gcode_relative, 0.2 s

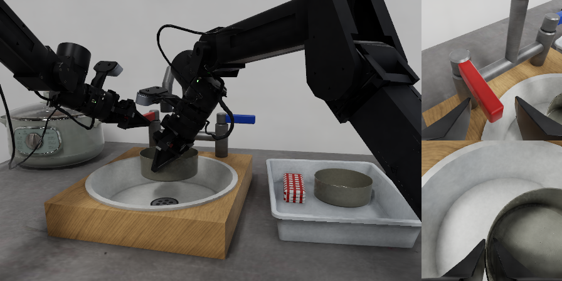R 376 130 96, 3 56 -83, 100 -6 -1, 7. L 509 212 150, 70 -55 -45, -62 -78 1, 40. Camera -215 -75 311, 95 17 -26, 18 -98 0

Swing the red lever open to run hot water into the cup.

T1 G91 G1 X0.0 Y0.0 Z0.0 A0.0 B0.0 C0.0 S0.0
T2 G91 G1 X0.9 Y0.2 Z-0.9 A0.1 B0.0 C-0.2 S40.2
